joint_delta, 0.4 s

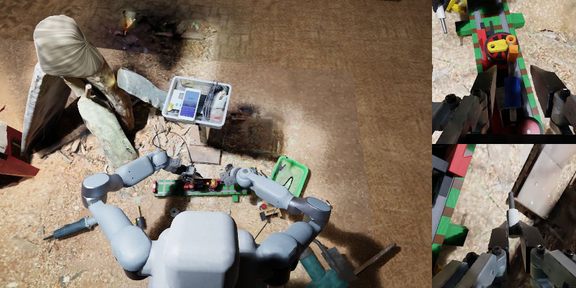R joints -23 49 -48 91 -29 -20 -35, 485 -76 133, 42 31 -85, 74 42 52, 11. L joints 2 -45 72 -75 -39 -7 49, 397 69 181, -16 -70 -69, -99 15 8, 34. Camera 25 -30 1568, 40 1 -92, 3 -100 0

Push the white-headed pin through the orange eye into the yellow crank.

R553501419564363503443489 L500500500500500500500499
